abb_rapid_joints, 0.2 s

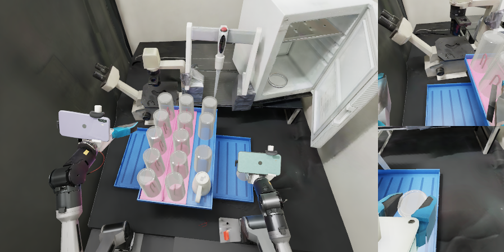R joints 7 31 -28 -12 42 155, 249 -289 135, 76 -13 -64, -18 -98 0, 55. L joints 12 52 -71 -17 50 154, 356 246 337, 87 -20 -44, -22 -98 0, 116. Camera -124 -20 993, 56 -1 -83, -4 -100 -1
T_ROB_R: MoveAbsJ [7.5,30.7,-27.8,-12.2,41.8,155.5], vmax, fine, tool0;
T_ROB_R: g_MoveTo 55.4;
T_ROB_L: MoveAbsJ [11.7,52.4,-70.9,-17.0,50.0,153.8], vmax, fine, tool0;
T_ROB_L: g_MoveTo 115.7;

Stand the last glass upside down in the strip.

T_ROB_R: MoveAbsJ [9.8,30.9,-34.9,-12.6,45.2,155.9], vmax, fine, tool0;
T_ROB_R: g_MoveTo 14.3;
T_ROB_L: g_MoveTo 116.4;
